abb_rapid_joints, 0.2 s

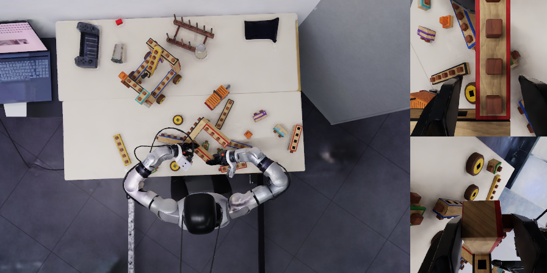R joints -66 -79 67 -18 -57 -47 -21, 192 -44 131, -7 87 -49, -42 42 80, 43. L joints -60 64 -45 -16 -13 -11 -63, 247 24 147, 0 -72 -69, -55 58 -60, 50. Camera 240 -24 1505, 5 -1 -100, -9 -100 0
T_ROB_R: MoveAbsJ [-66.2,-78.8,66.7,-18.3,-57.1,-46.7,-20.7], vmax, fine, tool0;
T_ROB_R: g_MoveTo 42.7;
T_ROB_L: MoveAbsJ [-60.0,64.3,-44.7,-16.0,-13.1,-11.1,-62.5], vmax, fine, tool0;
T_ROB_L: g_MoveTo 50.3;

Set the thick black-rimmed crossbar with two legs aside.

T_ROB_R: g_MoveTo 0.0;
T_ROB_L: MoveAbsJ [-59.5,60.5,-47.4,-16.1,-9.1,-9.1,-60.3], vmax, fine, tool0;
T_ROB_L: g_MoveTo 51.5;
